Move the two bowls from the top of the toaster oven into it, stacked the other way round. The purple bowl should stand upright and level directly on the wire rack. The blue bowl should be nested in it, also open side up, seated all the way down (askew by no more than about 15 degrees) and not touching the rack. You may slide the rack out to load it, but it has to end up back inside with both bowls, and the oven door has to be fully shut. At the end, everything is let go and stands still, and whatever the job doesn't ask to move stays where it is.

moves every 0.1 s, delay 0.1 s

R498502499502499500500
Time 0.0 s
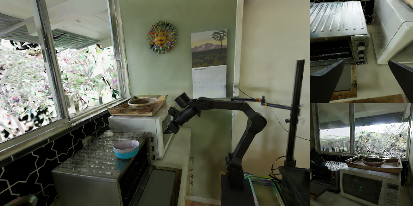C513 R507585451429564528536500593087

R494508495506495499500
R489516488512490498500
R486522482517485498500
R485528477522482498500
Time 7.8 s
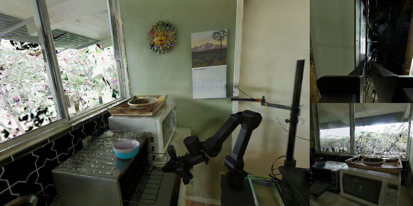C513 R497619410409540508461408509007

hold
R500500500500500500520
R500500501500500500520
R500500500500500500517
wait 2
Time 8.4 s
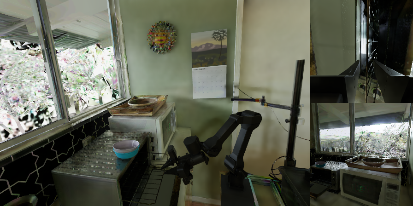C513 R497619410409540508461409510025

hold
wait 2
R504498499
R509496498
R512494497
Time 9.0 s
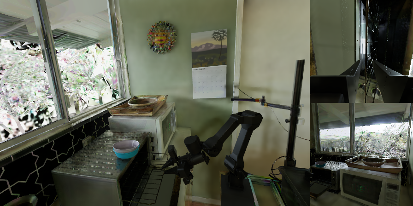C513 R498619410409540508461408510024

R512494498499501500500
R509493498495502499500
R507492499491503497500
R505488499488504497500
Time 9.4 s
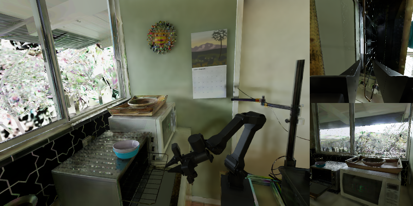C513 R502615409409541508460410516024

R504488499486505497500
R503488499485505496500
R503488499485505496500
R503488499485505496500
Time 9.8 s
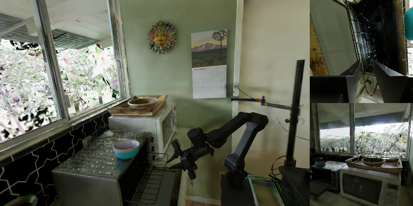C513 R504611408412546506458416534024

R503487499485504497500
R503487499485504497500
R503488499485504496500
R502492499491503498500
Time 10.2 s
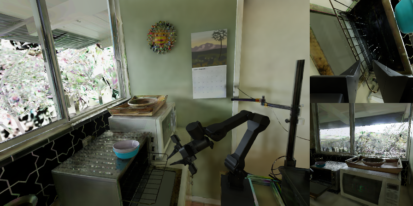C513 R505606408415552501457429556024

R501497500497501499500
hold
hold
hold
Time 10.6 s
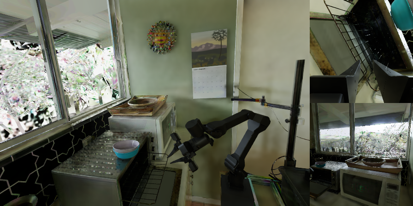C513 R505605408415553501458431558024

hold
R498499499
R495494498498501500500
R490486496495502500500
R485479494493502499500
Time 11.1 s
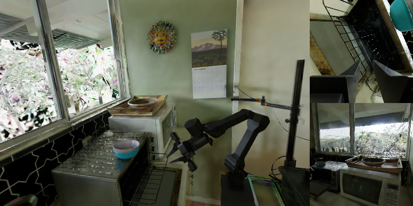C513 R504603407415553501458431560024

R481474492491502498500
R478470490490503498500
R475468489488503498500
R473468488487503497500
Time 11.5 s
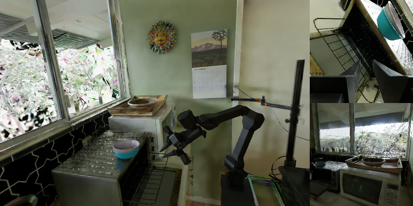C513 R496593404416554497459440569024

R472467488486504497500
R472468488486505497500
R472470488486505497500
R473473489487504497500
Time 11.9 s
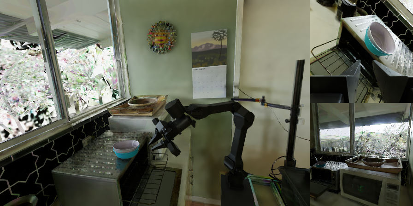C513 R484580399418557492462456582024

R476478490487504496500
R479480490488504496500
R481484491489504497500
R484487493491503498500
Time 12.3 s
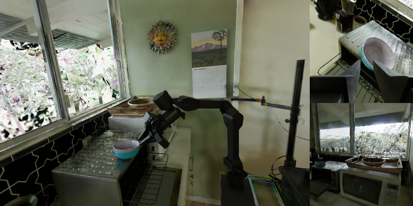C513 R474572395420559487466473590024

R487491495492503498500
R491493496494502498500
R495496497496501499500
R498499499
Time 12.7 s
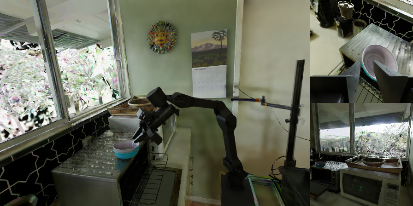C513 R470569393421559484468483593024

hold
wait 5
R496503499
R493505498
R491507498
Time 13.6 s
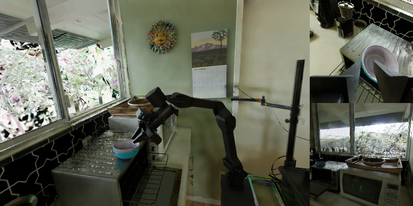C513 R468570392421560484468483593024

R492507498
R495504499
R495504499
R495504499
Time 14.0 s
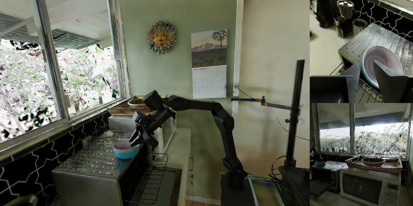C513 R466572392421560484468483593024

R494505498
R495505499
R496505499
R496504499
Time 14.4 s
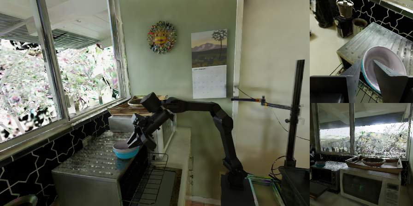C513 R464574392421560484468483593024

R497504499
R497504499
R497504499
R497504498
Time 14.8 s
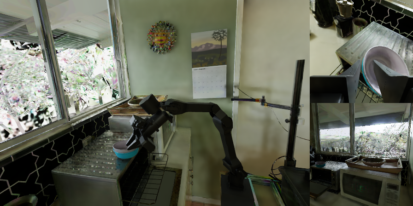C513 R463576391421560484468483593024

R498504498
R498504499
R498503499
R498504499
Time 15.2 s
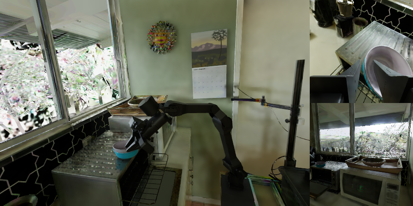C513 R462577391421560484468483593024

R498504499
R498505499
R498504499
R498502499
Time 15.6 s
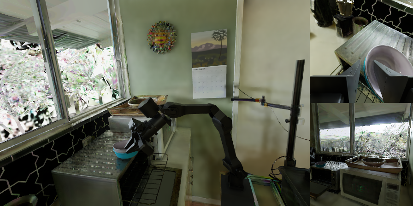C513 R461579390421560484468484593024

R499501500
hold
hold
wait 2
R500499500500499500476
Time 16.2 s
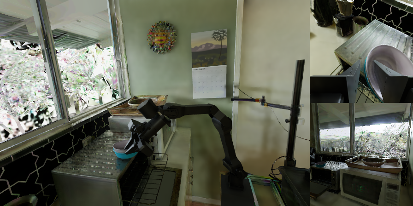C513 R461579390422560484468484593024

R500499500500500500476
R500500500501500500490
hold
hold
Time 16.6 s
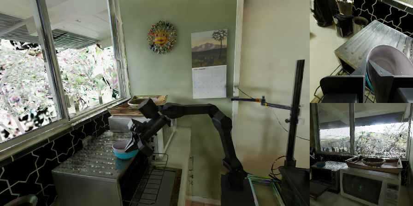C513 R461579390421560484468483593003

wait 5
R501495499
R501489501
R502485501
R502486500
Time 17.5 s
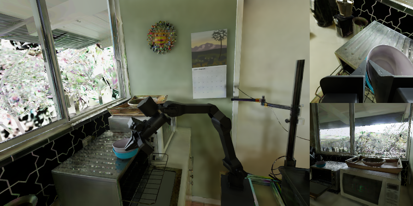C513 R461576390422560484468483593003

R502486500
R502487501
R502487501
R502486500
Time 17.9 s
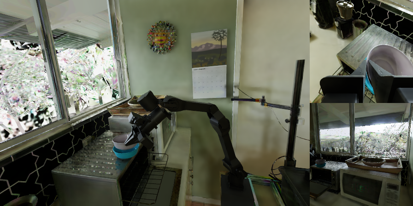C513 R461571390422560484468483593003

R502486500
R503486500
R502492500
R501497500
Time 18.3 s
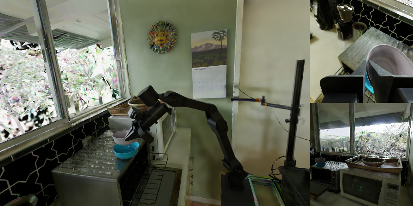C513 R462566391422560484468483593003

hold
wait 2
R506500499
R524500498502500498498
R545503498504500495498
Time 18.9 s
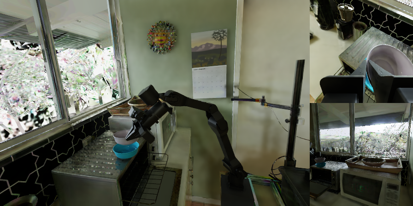C513 R464566390422561484468483593003

R561507499506500494498
R564512502506500494498
R556514505505500495498
R537510506504500496498
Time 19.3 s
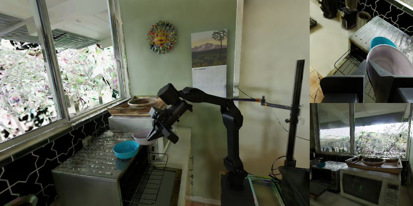C513 R487569390427567488465478591003

R516505503
R504501500
hold
hold
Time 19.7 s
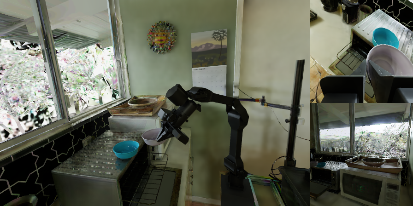C513 R494570391429569490465477591003

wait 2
R499505500
R497510501
R497514501
R497512501
R498512501
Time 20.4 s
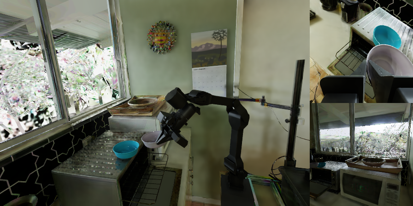C513 R493575391429569490465477591003

R497513501
R497513501
R497512501
R498512501
